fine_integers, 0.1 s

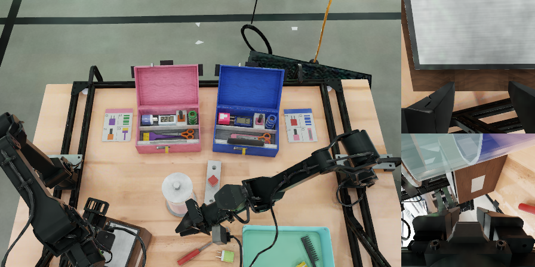R -179 75 140, -39 86 -32, -10 -39 -92, 23. L -200 305 144, 0 -1 -100, -96 27 0, 45. Camera -304 13 1033, 42 1 -91, 0 -100 -1
-17876,7528,13962,-19160,-1610,4618,2347,-19999,30534,14402,18904,-24986,74,4527

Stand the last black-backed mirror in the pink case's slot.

-20514,11271,13508,-16607,-3088,3868,2424,-19961,30606,14416,18975,-24983,66,4410
